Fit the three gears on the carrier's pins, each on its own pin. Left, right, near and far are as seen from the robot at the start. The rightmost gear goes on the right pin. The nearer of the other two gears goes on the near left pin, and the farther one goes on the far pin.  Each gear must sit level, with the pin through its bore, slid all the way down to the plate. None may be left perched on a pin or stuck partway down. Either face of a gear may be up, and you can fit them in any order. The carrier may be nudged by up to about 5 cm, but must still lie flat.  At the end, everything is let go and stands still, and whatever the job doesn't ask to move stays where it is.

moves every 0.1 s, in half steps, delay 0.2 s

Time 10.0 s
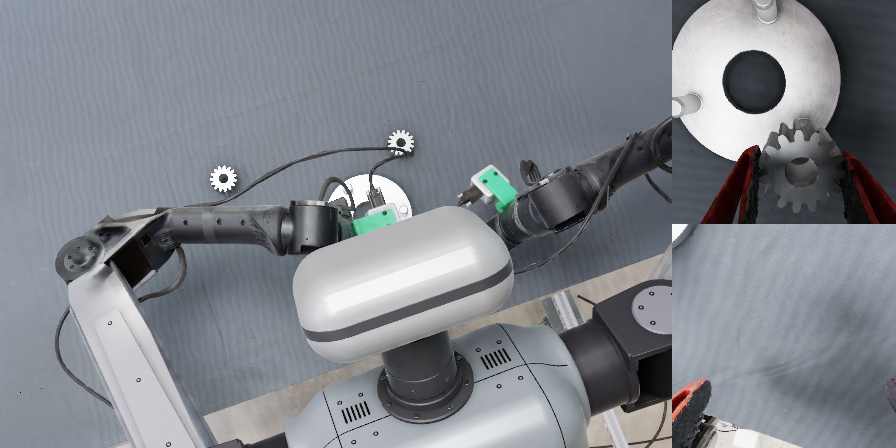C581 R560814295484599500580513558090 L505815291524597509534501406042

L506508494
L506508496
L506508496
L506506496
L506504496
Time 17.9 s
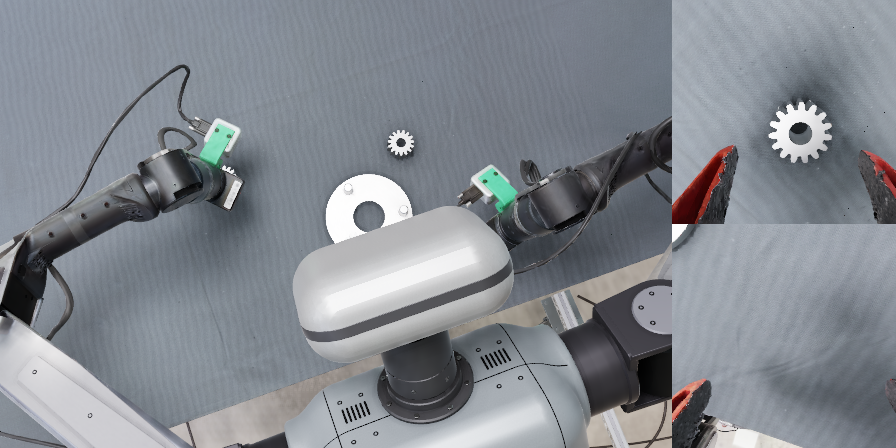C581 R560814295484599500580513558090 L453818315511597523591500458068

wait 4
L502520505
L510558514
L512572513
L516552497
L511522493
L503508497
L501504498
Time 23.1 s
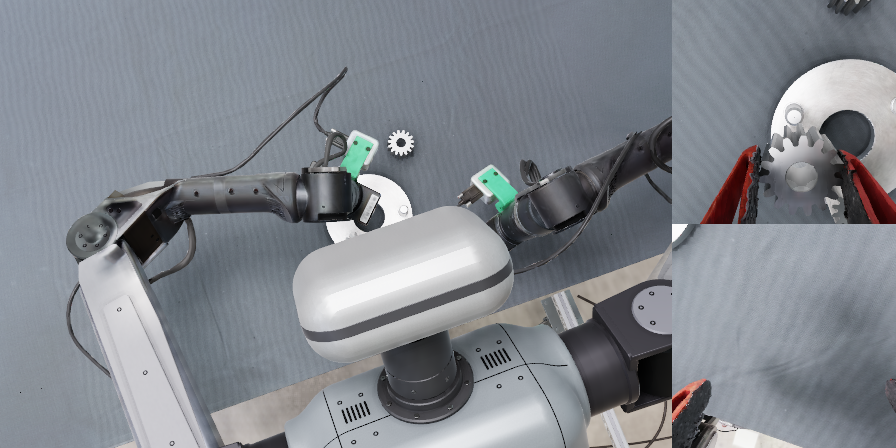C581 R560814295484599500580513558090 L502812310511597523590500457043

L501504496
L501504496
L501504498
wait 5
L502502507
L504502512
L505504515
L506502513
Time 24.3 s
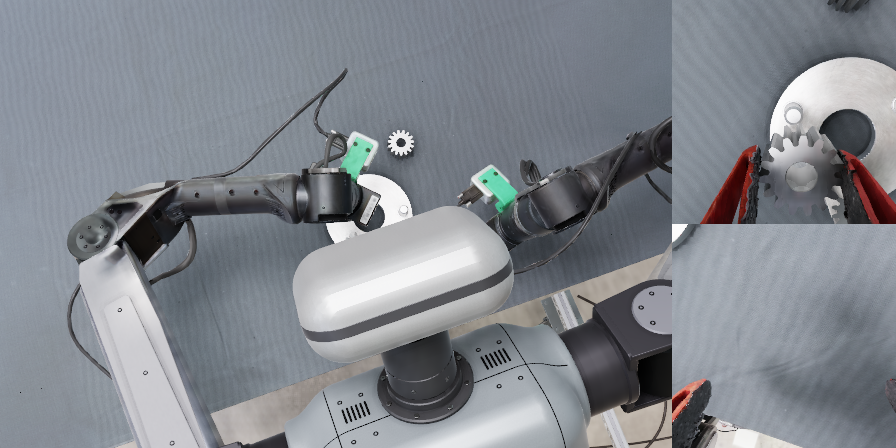C581 R560814295484599500580513558090 L502813310511597523591500458043

L507502511
L507500511
L507502509
L508502507
L507504505
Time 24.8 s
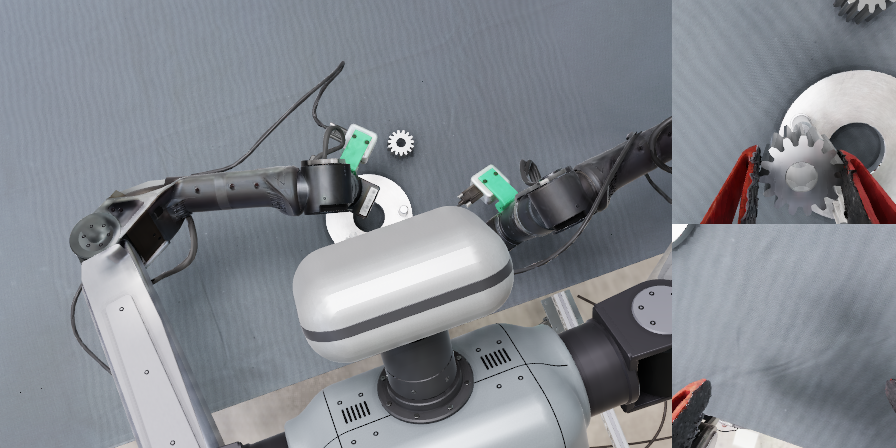C581 R560814295484599500580513558090 L502814313511597523591500458043

L507504505
L507504505
L507504505
L507504505
L506502502
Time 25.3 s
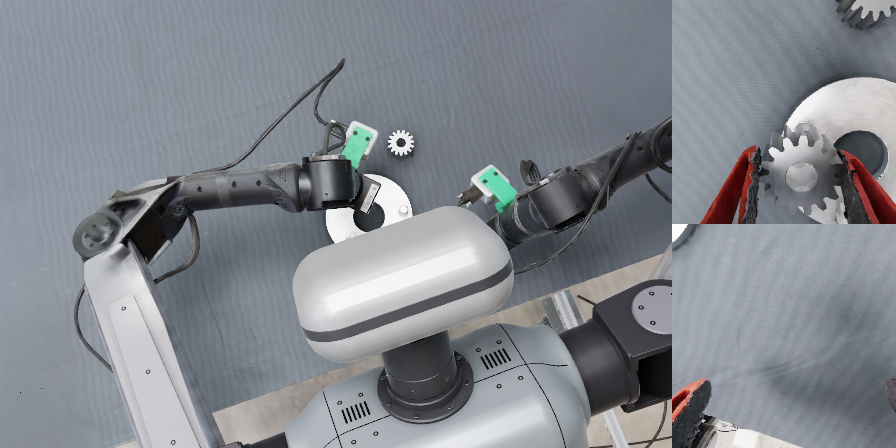C581 R560814295484599500580513558090 L502815314511597523591500458043

L506502500
L506504500
L504506499
L505506498
L505506498
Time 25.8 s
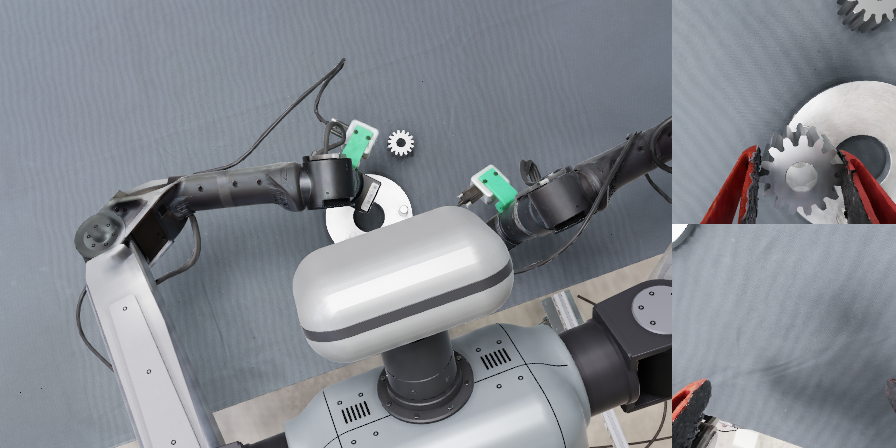C581 R560814295484599500580513558090 L502816314511597523591500458043

L504506499
L504506501
L504504501
L504500499
L504500499
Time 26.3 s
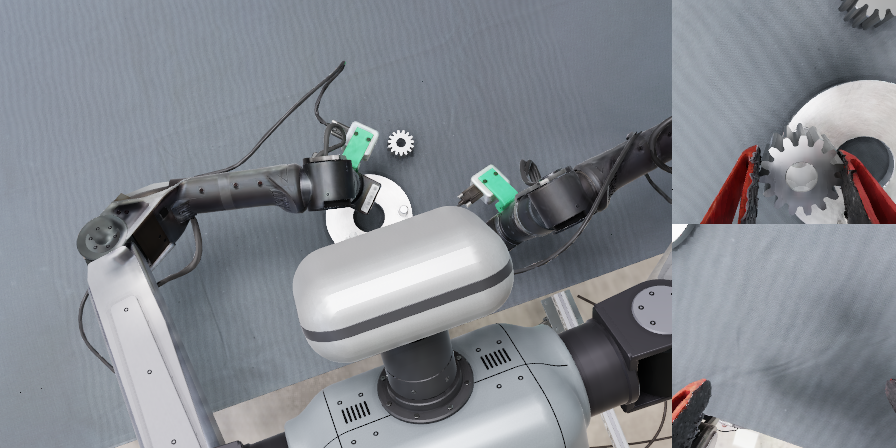C581 R560814295484599500580513558090 L502817314511597523591500458043

L504500499
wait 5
L502502501
L502504501
L504504499
L504504499
L503504499
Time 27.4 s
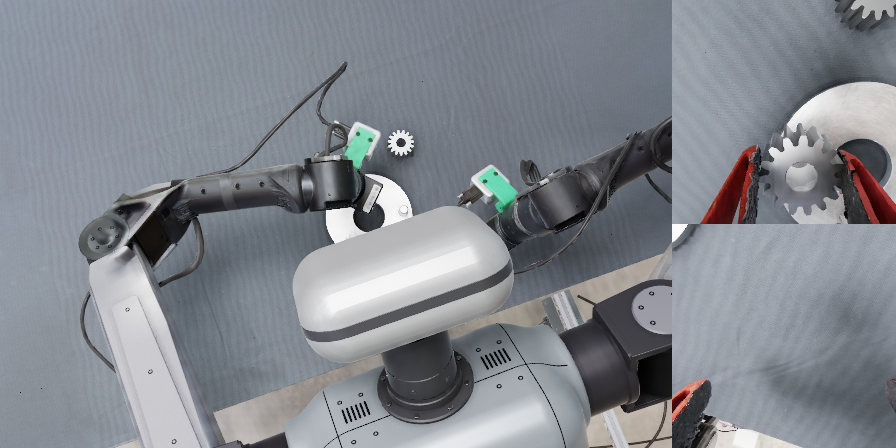C581 R560814295484599500580513558090 L503818314511597523591500458043

L500506500
L498506499
L498506499
L498506499
L498508499
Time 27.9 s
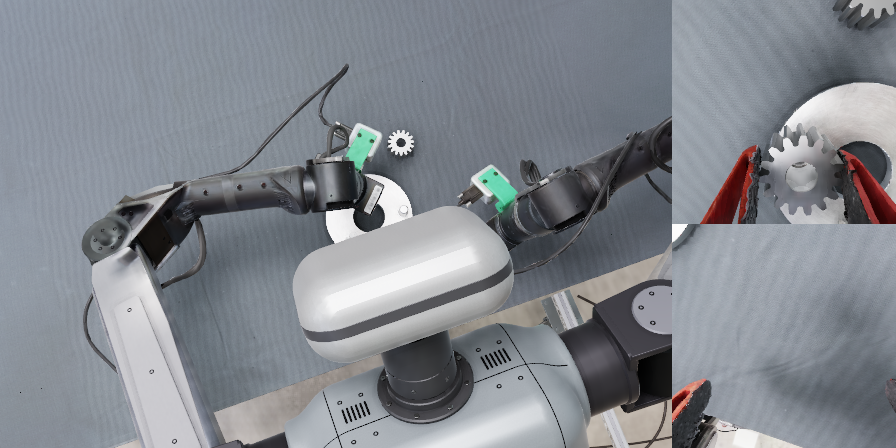C581 R560814295484599500580513558090 L504819314511597523590500457043

L498508499
L498508499
L497506501
L497506501
L498506499
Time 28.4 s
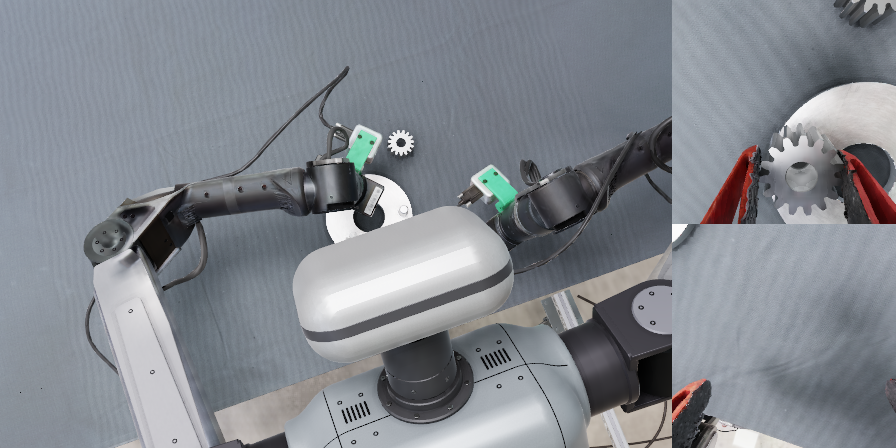C581 R560814295484599500580513558090 L504820314511597523590500457043

L498508499
L498508499
L498508499
L498506499
L498506499
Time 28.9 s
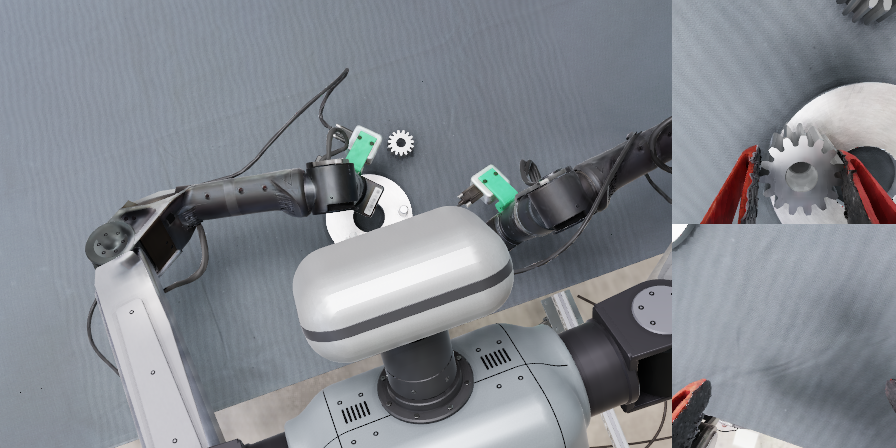C581 R560814295484599500580513558090 L504822314511597523590500457043

L497508501
L497508501
L498508499
L498506499
L498506499
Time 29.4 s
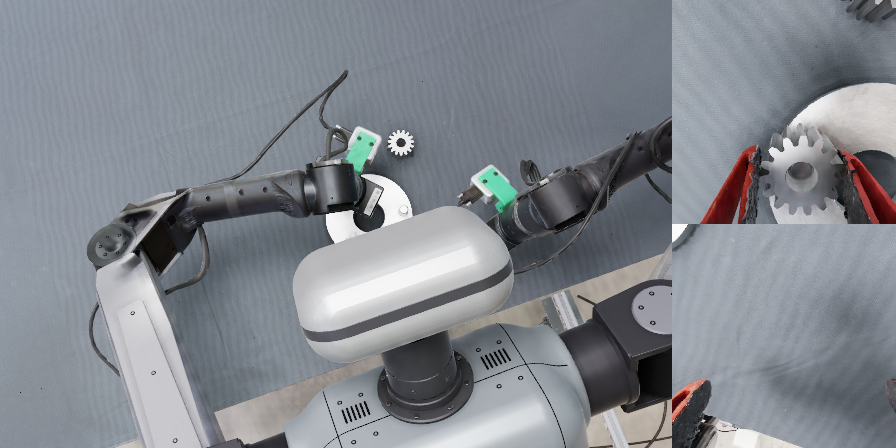C581 R560814295484599500580513558090 L504823314511597523590500457043

L498506499
L498508499
L498508499
L498508499
L498506499
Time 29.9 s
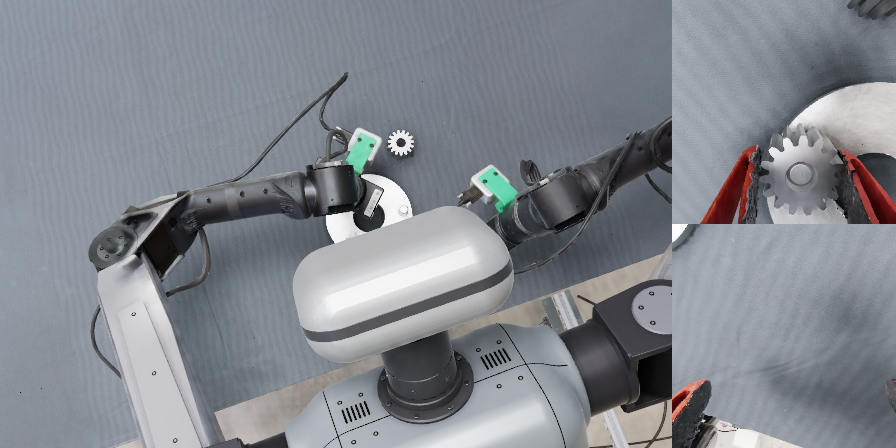C581 R560814295484599500580513558090 L504825314511597523590500457043

L497504501
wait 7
L497502501500498500527
L497502501500498500527
L498502499499498502522
L499500496498500499505
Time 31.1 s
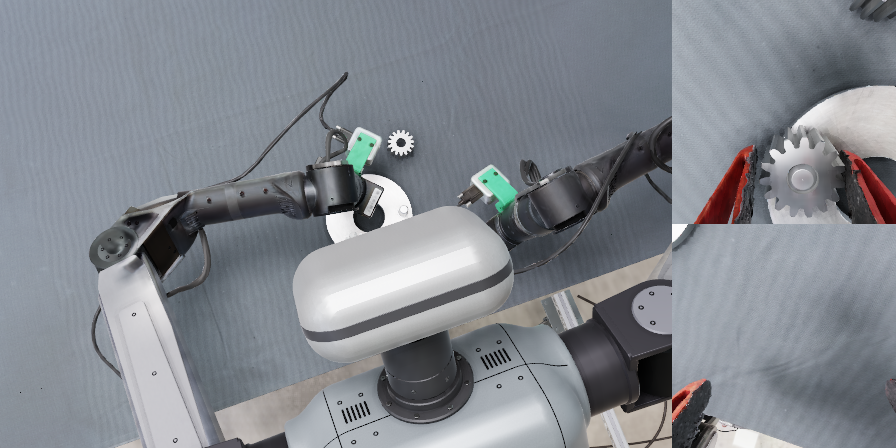C581 R560814295484599500580513558090 L503825315511596524591500458064

L501500496
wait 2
L499474497
L500448500
L478430496
L455424490
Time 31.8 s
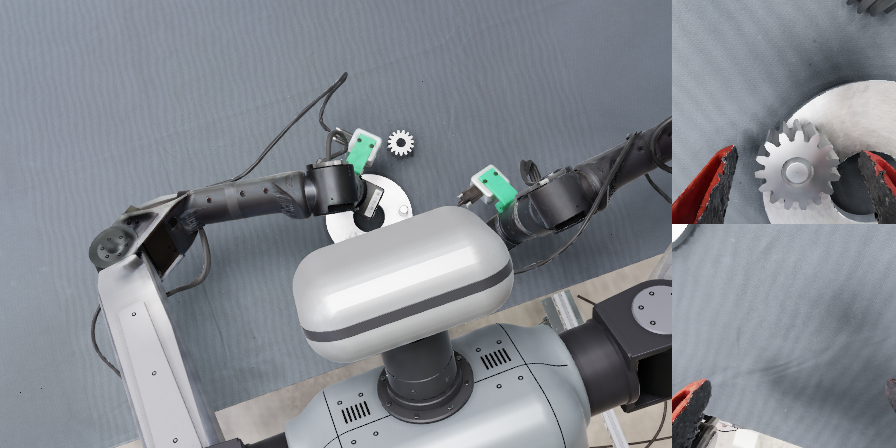C581 R560814295484599500580513558090 L504822313512597521591498458068

L449450488
L453474496
L464486494
L468488489
L467486490
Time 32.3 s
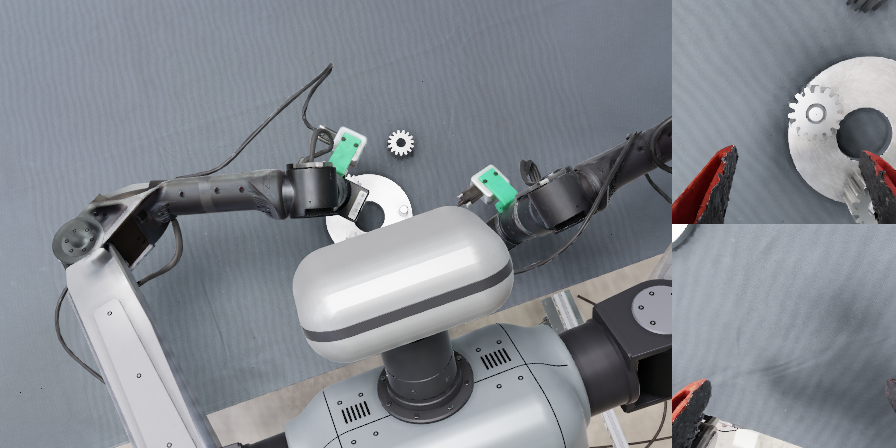C581 R560814295484599500580513558090 L497811310512597523590499457068

L467486490
L467486490
L471486492
L471488492
L471490492
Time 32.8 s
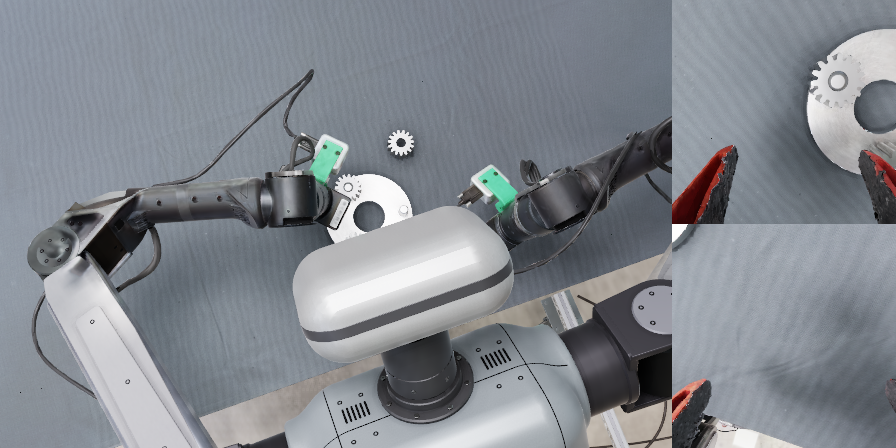C581 R560814295484599500580513558090 L490809307512597523590499457068

L469490491
L468490489
L468490489
L467492490
L469490491
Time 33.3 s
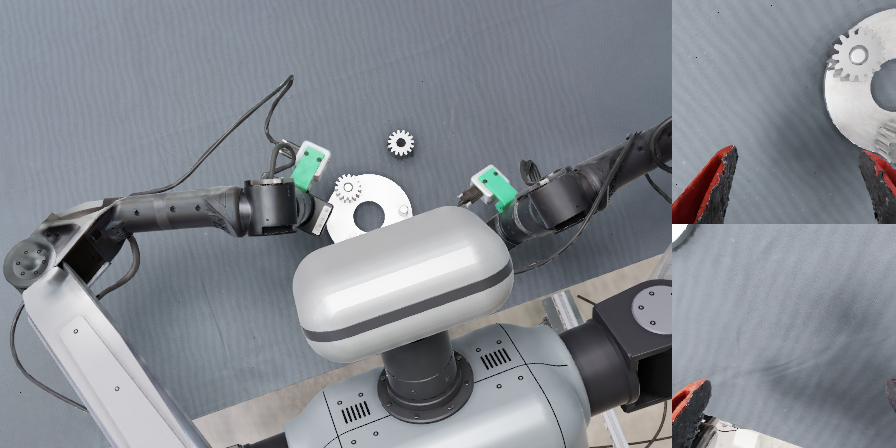C581 R560814295484599500580513558090 L484807304512597523591499458069

L472490490
L474492491
L476494491
L477494494
L480494495
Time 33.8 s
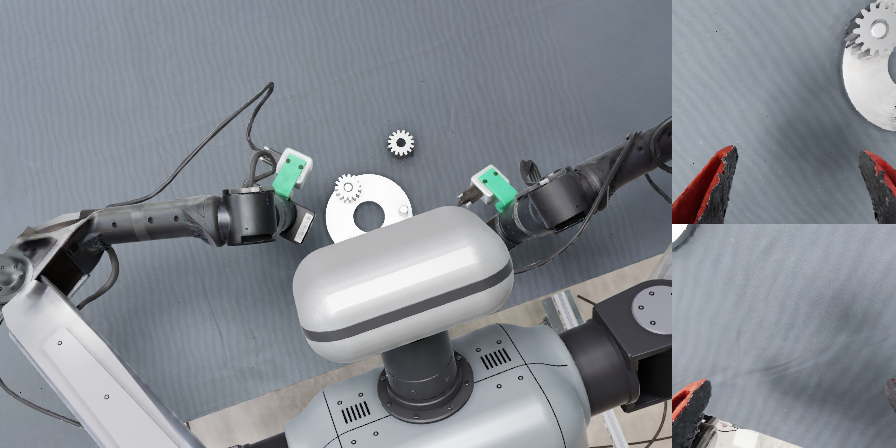C581 R560814295484599500580513558090 L479806301512597523591499458069

L482494496
L485494495
L484494497
L486494497
L488494498
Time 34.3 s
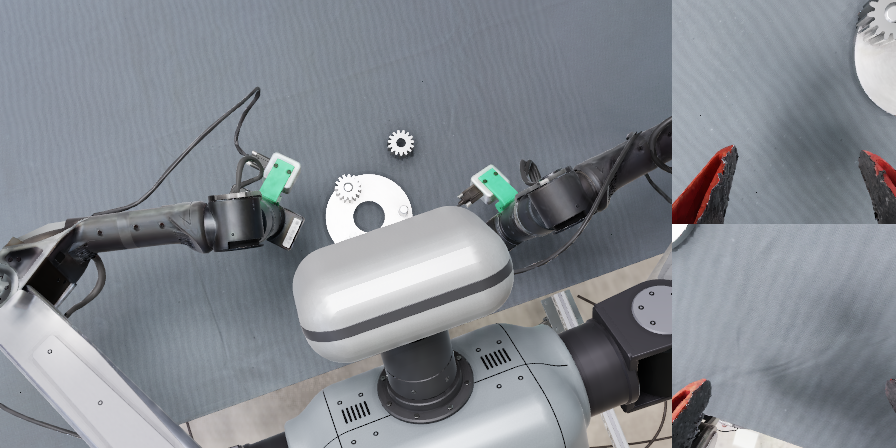C581 R560814295484599500580513558090 L475805299512597523591499458069

L489496496
L491496497
L490496499
L492496499
L492496499
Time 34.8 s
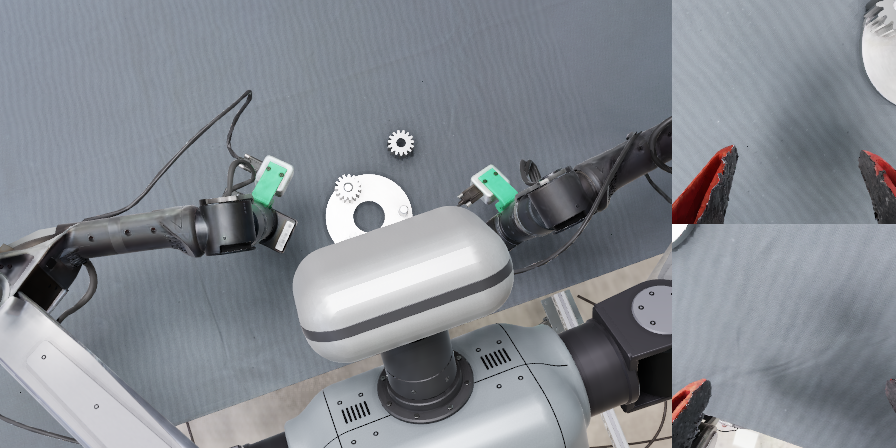C581 R560814295484599500580513558090 L473805298512597523591499458069

L492496499
L492496497
L494494498
L494496500
L494496500
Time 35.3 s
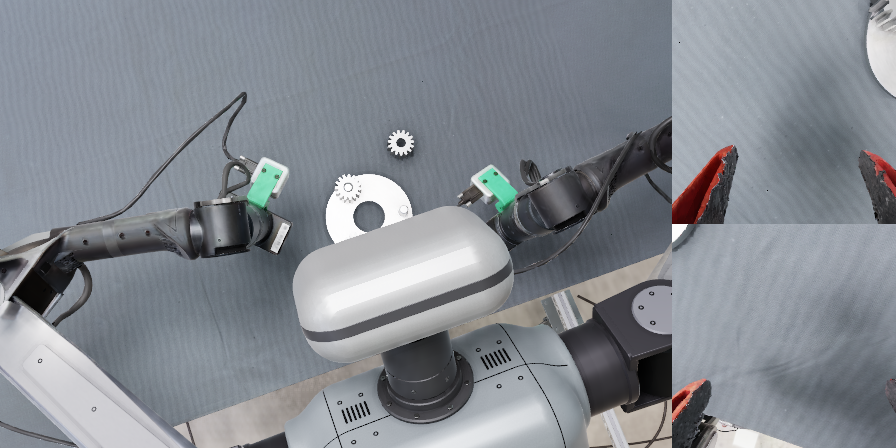C581 R560814295484599500580513558090 L471805297512597523591499458069

L492496499
L492496499
L492494499
L494494498
L496496501
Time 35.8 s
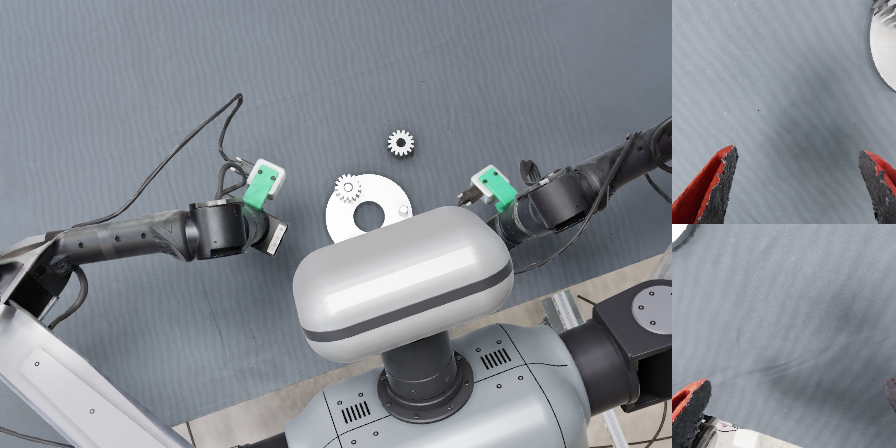C581 R560814295484599500580513558090 L470805297511597523591499458069

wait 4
R499500502
R496502505500494500500
R492504510500488500500
R487506519503484499500
R480508525503478499500
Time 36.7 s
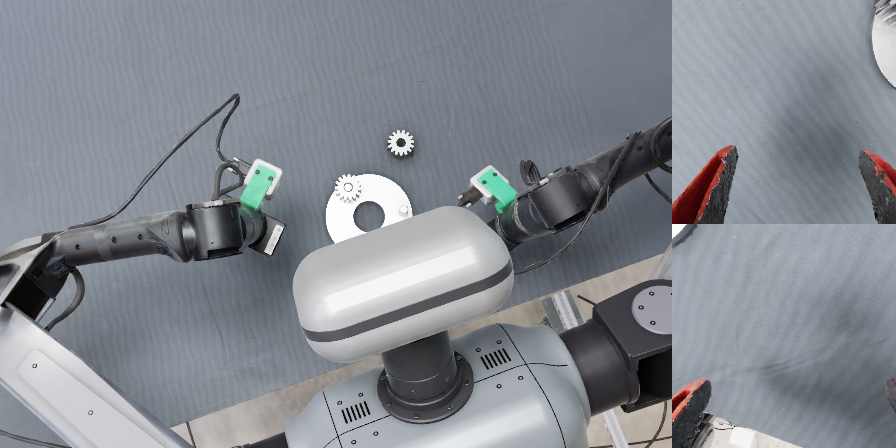C581 R560814295485599499578513562090 L470804297511597523591499458069

R475508529502474501500
R473508535504472501500
R469508538504468501500
R465506538501464503500
R463504544503464503500
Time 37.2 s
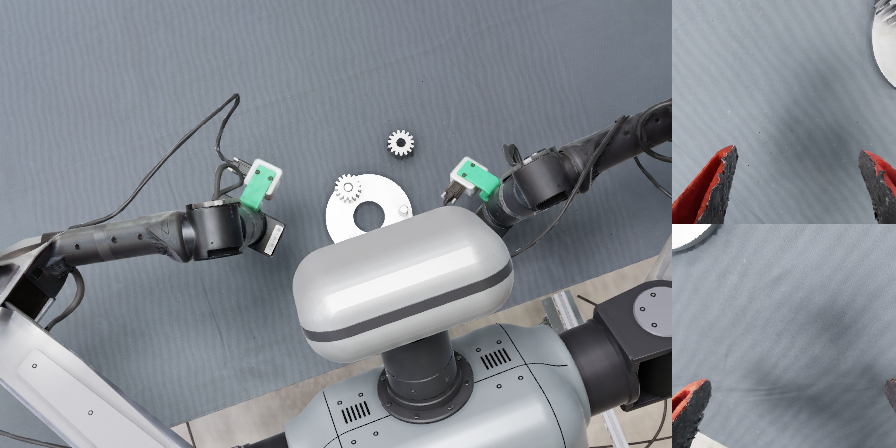C581 R555816302485599498559511580090 L470804297512597523591499458069

R460502547505464504500
R457502548503462503500
R455498550502460505500
R455496550504462506500
R455492550506464506500
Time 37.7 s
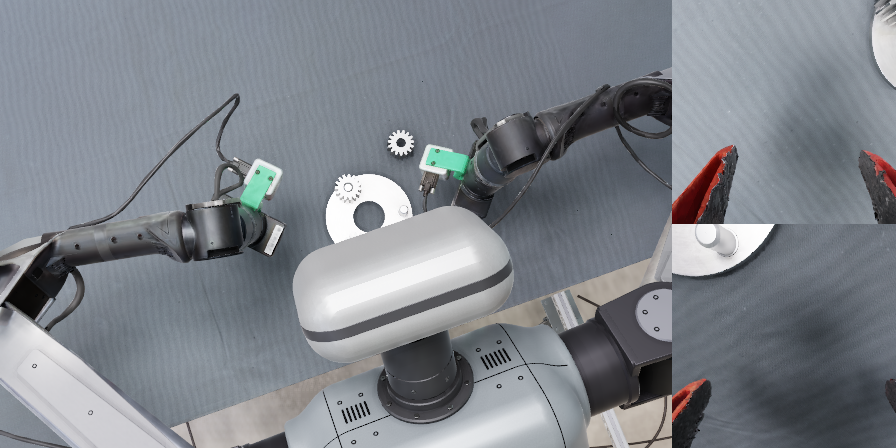C581 R546817313484599494525510596090 L470804297512597523591499458069

R453490547506464508500
R452488546504464508500
R455488543504468508500
R455486541506470508500
R461486537506472508500
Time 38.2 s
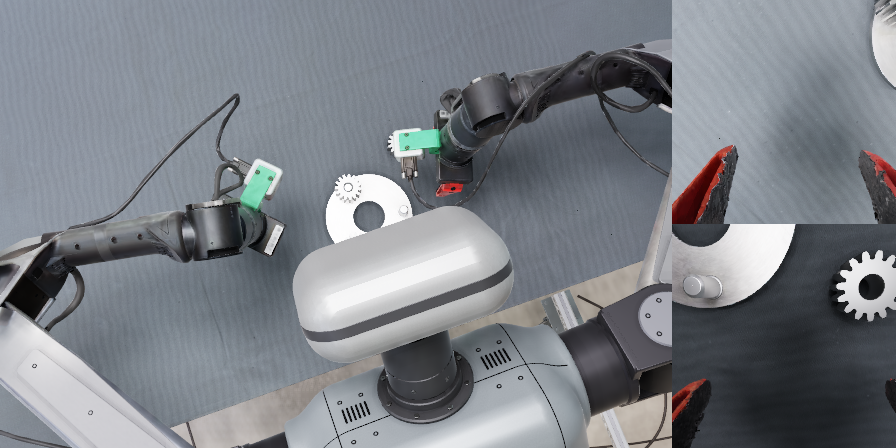C581 R536815324481598492491506599090 L470804297512597523591499458069

R464484534506476508500
R470486530504480506500
R474488525502484505500
R479490518502490505500
R485494512501496503500
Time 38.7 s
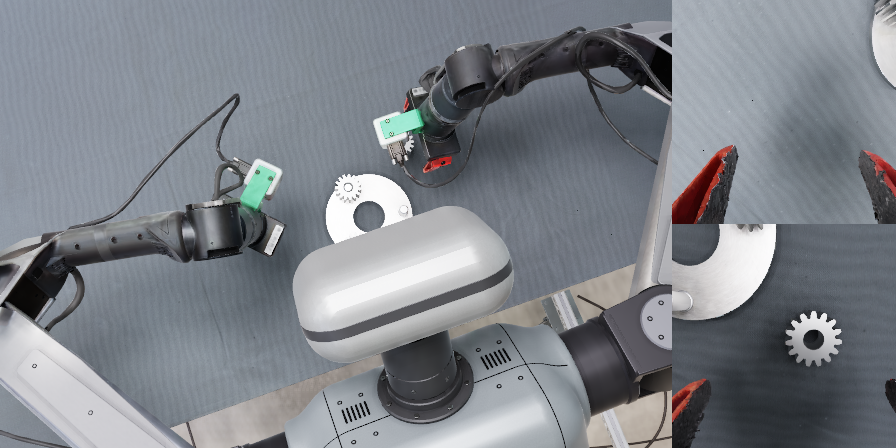C581 R529813332477597491469502595090 L470804297512597523591499458069

R492496506
R495498502
R497498501
R497498501
R497498503
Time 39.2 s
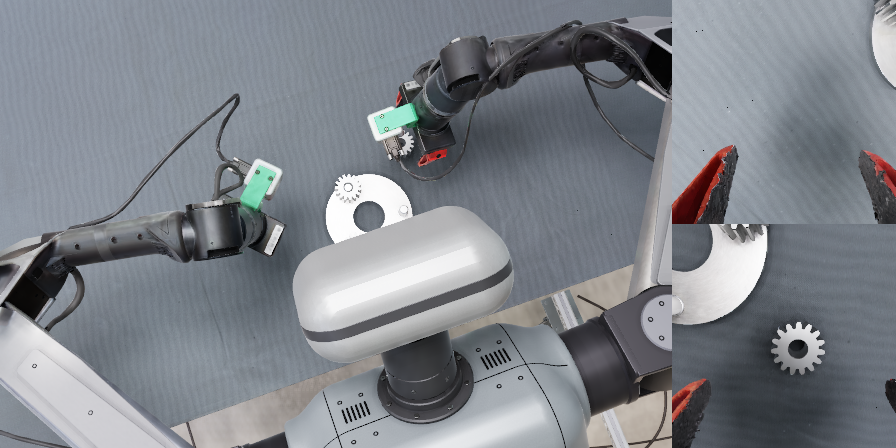C581 R527812333476597491467501594090 L470804297512597523591499458069

R497498501
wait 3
R491534501
R480598497
R481622487
R494578476
R498524489
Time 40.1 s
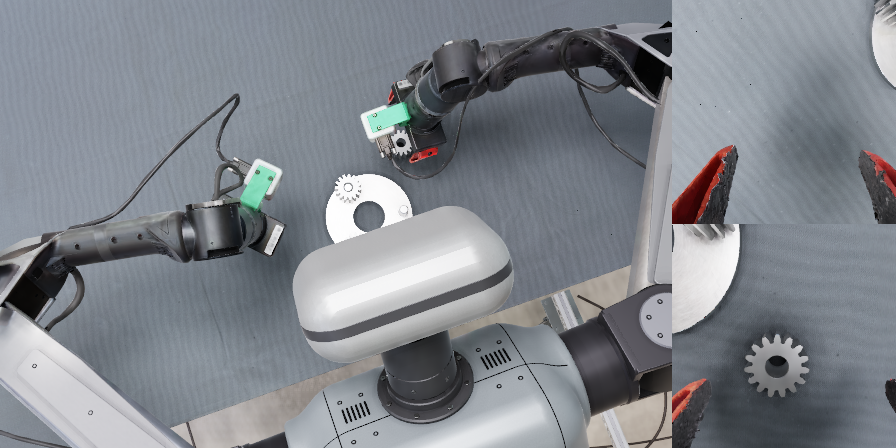C581 R524825334476597492467500594090 L470804297512597523591499458069

hold
hold
hold
hold
R502500501502500501460
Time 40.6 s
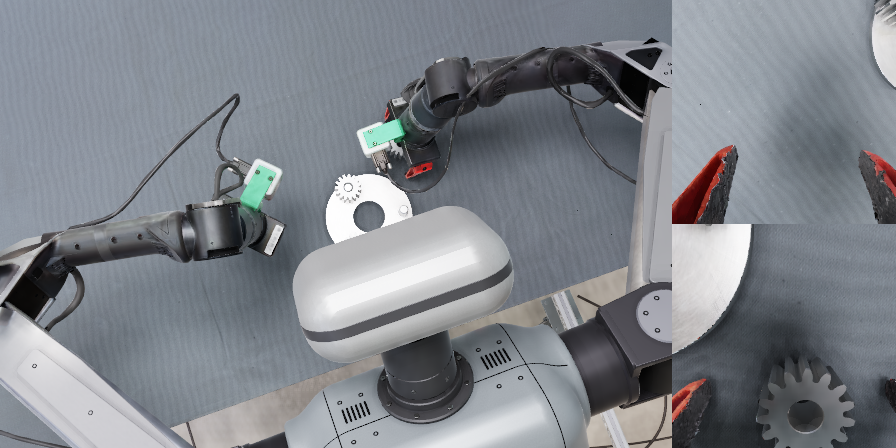C581 R524829332476597490467501594090 L470804297512597523591499458069

R502500501500500500460
R501500496500500500460
R501500498500500500460
R501502498500498500460
R501502498500500500460
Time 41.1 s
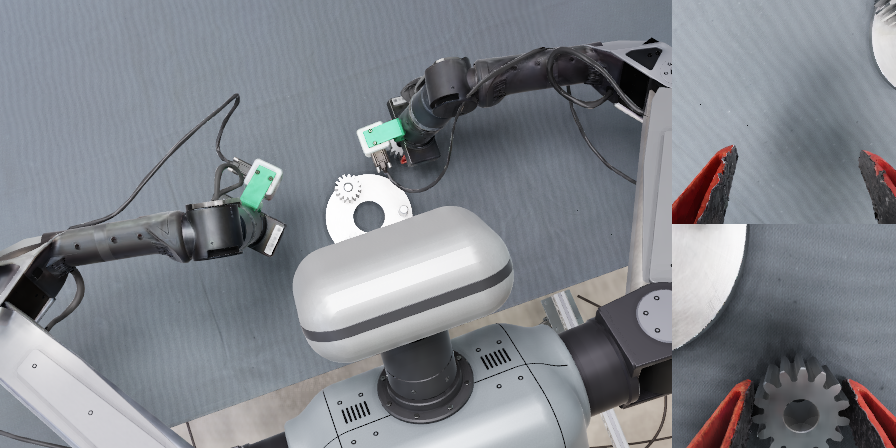C581 R524829332476597491467500594042 L470804297512597523591499458069

R501500498500500500460
R500500500500500500460
R500474500
R500448500
R502430482
R508426467
